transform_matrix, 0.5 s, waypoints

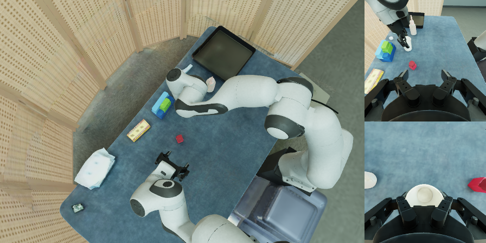R 613 -194 55, -26 -3 -97, -13 99 0, 66. L 495 77 204, 0 -71 -70, -100 -1 0, 85. Camera 398 184 1262, 16 -24 -96, -82 -57 0
right matrix: -0.957 -0.133 -0.258 0.613 -0.128 0.991 -0.033 -0.194 0.260 0.001 -0.966 0.055; gripper: 0.066
left matrix: 0.007 -1.000 0.004 0.495 -0.704 -0.008 -0.711 0.077 0.711 0.002 -0.704 0.204; gripper: 0.085

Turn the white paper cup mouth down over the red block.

right matrix: -0.886 -0.407 -0.220 0.588 -0.452 0.863 0.225 -0.168 0.099 0.299 -0.949 0.155
left matrix: 0.007 -1.000 0.004 0.496 -0.704 -0.008 -0.710 0.075 0.710 0.002 -0.704 0.202
